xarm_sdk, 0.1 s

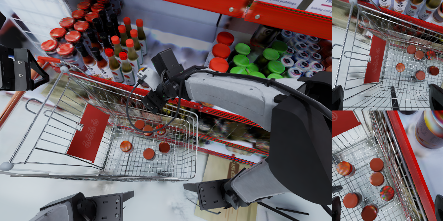R 359 -3 75, 36 39 -85, 76 -65 2, 91. L 275 265 319, 49 -1 -87, -5 -100 -1, 87. Camera 56 6 562, 44 -10 -89, -11 -99 5
right.set_servo_cartesian([359.2, -2.8, 75.1, 178.6, -31.7, 49.8])
right.set_gripper_position(790)
left.set_servo_cartesian([275.5, 264.6, 319.3, -179.3, -29.6, -3.1])
left.set_gripper_position(753)

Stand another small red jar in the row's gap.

right.set_servo_cartesian([313.0, -22.2, 32.5, 178.6, -22.6, 49.7])
right.set_gripper_position(795)
left.set_servo_cartesian([275.5, 264.5, 319.3, -179.3, -29.6, -3.1])
left.set_gripper_position(749)
